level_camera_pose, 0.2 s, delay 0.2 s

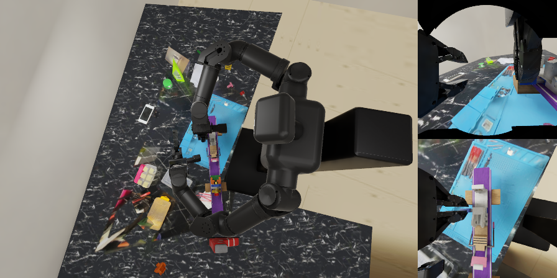R -32 1190 235, 0 100 1, 7 1 -100, 12. L -196 1169 256, -16 34 93, -7 93 -36, 54. Camera 1259, 0 98 19, 100 0 0
R492797309500600501507501400012 L451792314484534593493593464054

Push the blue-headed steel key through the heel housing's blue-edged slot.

R493797309500600501507501400005
